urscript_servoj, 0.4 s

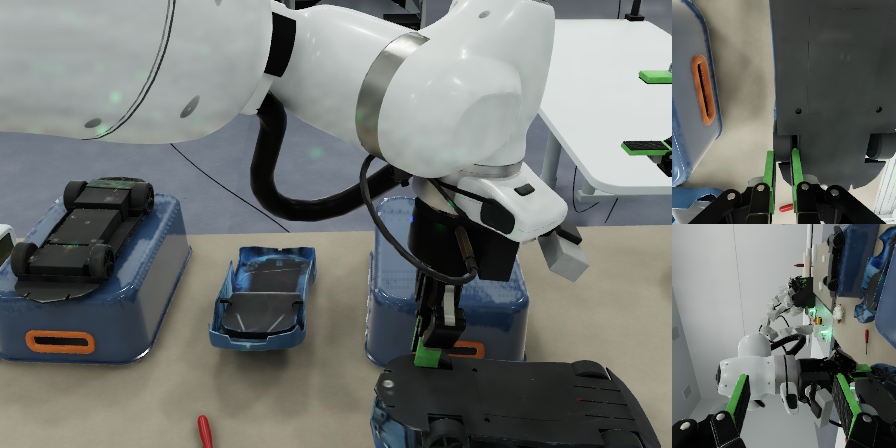R joints -33 18 16 -108 76 77 -34, 569 -315 304, 2 100 0, -1 0 -100, 76. L joints -62 24 15 -91 -3 109 47, 420 -77 118, -2 10 -99, -100 4 2, 17. Camera -85 34 571, 86 -3 -52, -4 -100 0
servoj([-0.5788, 0.3090, 0.2742, -1.8909, 1.3336, 1.3480, -0.5897]) # right
rq_move(38) # right
servoj([-1.0849, 0.4189, 0.2627, -1.5844, -0.0490, 1.8957, 0.8271]) # left
rq_move(206) # left

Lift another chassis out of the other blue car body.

servoj([-0.5788, 0.3082, 0.2754, -1.8920, 1.3343, 1.3492, -0.5897]) # right
rq_move(37) # right
servoj([-0.9888, 0.4822, 0.2559, -1.3764, -0.1944, 1.6505, 0.7727]) # left
rq_move(255) # left
